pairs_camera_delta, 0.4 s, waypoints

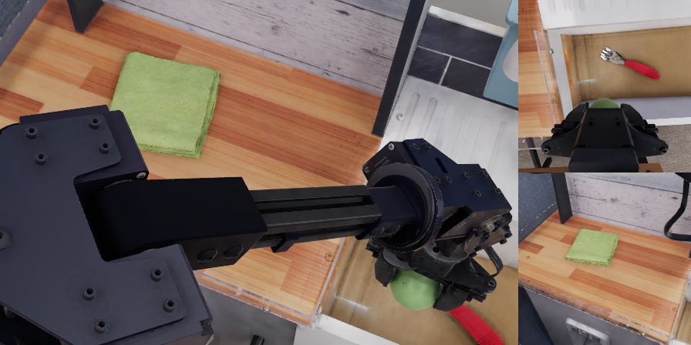R 132 91 580, -1 45 89, 89 41 -19, 40. Camera 732, 0 -46 -89

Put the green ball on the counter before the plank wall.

position x=-77 y=-126 z=+39 rotation rx=+0.4 ry=-4.3 rz=-9.9 grip=-13
